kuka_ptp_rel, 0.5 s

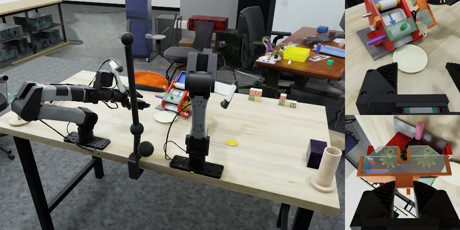R joints 11 77 55 -24 -16 109, 368 -123 148, 59 40 -70, -80 16 -58, 32. L joints -25 28 9 -1 19 6, 227 78 131, 68 -66 -32, -70 -72 2, 93. Camera -879 -484 740, 81 31 -49, 36 -93 0

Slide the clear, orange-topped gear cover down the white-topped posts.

R: PTP_REL {A1 0.34, A2 0.27, A3 -0.12, A4 0.39, A5 0.19, A6 0.24}
R: GRIP(0.0)
L: GRIP(93.4)
